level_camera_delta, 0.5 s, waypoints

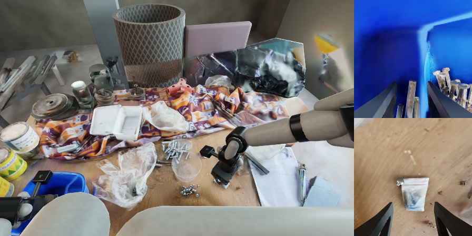R 178 650 314, -1 100 0, 68 1 74, 49. L -442 668 219, -1 93 37, 100 0 3, 36. Base. Camera 691, 0 71 70, 100 0 0

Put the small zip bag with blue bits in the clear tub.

R502500499500500499499 L495453503502499501501 B500500500
